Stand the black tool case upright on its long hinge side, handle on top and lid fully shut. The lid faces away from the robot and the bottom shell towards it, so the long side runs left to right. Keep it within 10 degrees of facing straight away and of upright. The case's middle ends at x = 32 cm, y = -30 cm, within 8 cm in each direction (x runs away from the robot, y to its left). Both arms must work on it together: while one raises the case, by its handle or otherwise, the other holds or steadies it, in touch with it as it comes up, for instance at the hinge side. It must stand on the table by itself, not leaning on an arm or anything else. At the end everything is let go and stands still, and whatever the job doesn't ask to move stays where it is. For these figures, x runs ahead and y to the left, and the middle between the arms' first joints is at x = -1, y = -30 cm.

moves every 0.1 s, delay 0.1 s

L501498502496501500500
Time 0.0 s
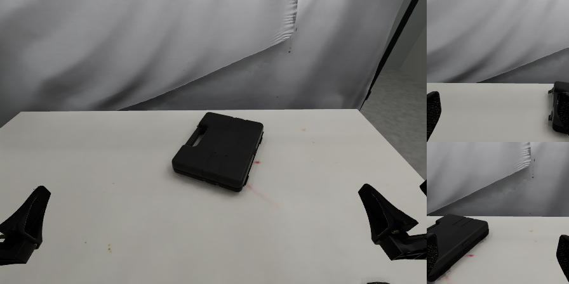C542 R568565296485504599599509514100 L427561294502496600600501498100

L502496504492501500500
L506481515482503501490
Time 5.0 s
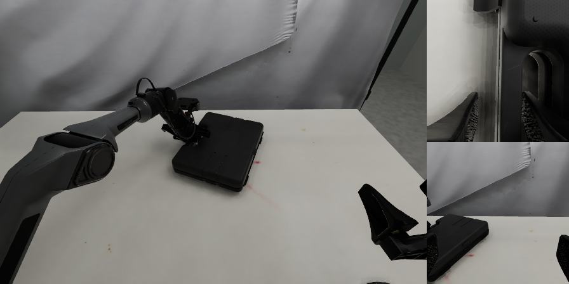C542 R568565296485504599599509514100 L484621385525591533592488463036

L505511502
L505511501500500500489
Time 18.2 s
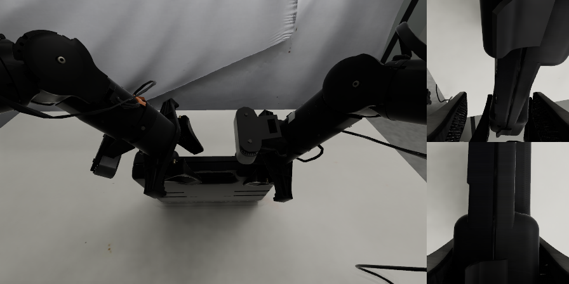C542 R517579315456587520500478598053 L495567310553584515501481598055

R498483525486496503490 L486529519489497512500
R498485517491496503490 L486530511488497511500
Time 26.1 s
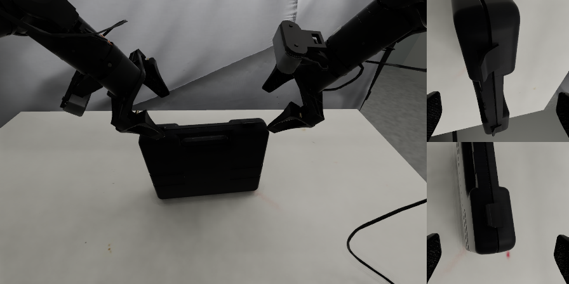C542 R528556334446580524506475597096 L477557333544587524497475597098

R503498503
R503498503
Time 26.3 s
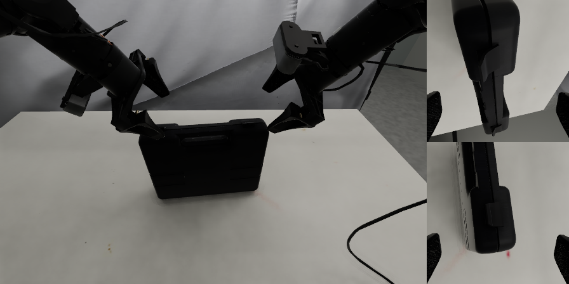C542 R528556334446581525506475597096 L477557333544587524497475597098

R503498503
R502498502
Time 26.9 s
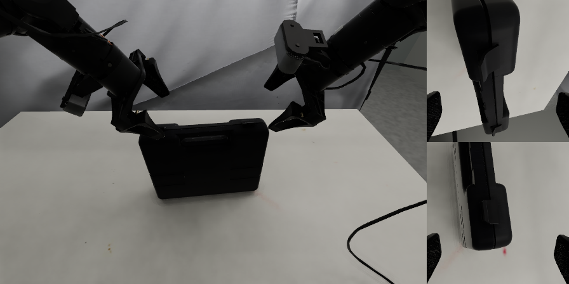C542 R529556334447581526507473596096 L477557333544587524497475597098

hold
hold
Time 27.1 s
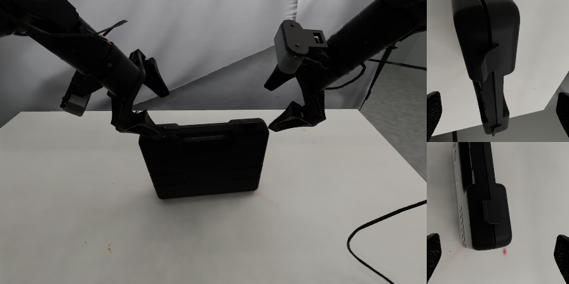C542 R529556334447581526507473596096 L477557333544587524497475597098

hold
hold
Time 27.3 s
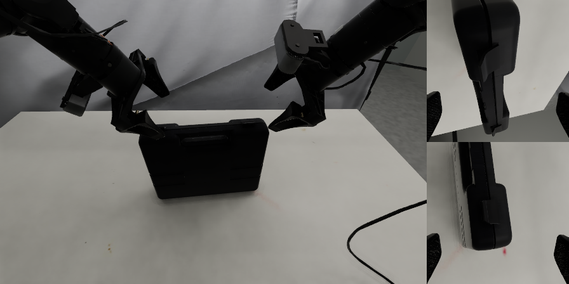C542 R529556334447581526507473596096 L477557333544587524497475597098

hold
hold
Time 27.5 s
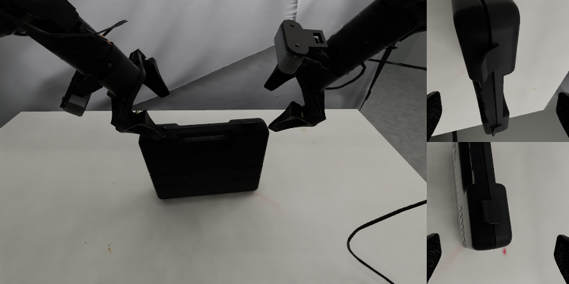C542 R529556334447581526507473596096 L477557333544587524497475597098

hold
hold
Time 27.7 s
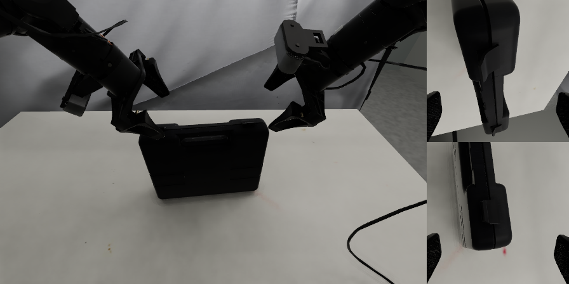C542 R529556334447581526507473596096 L477557333544587524497475597098

hold
hold
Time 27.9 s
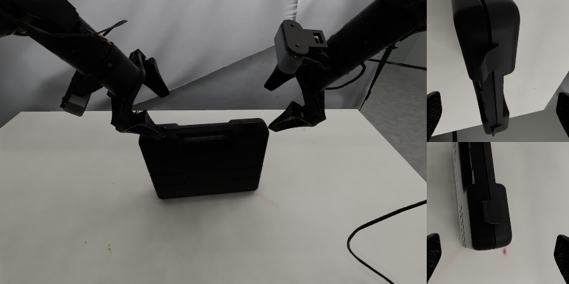C542 R529556334447581526507473596096 L477557333544587524497475597098

done
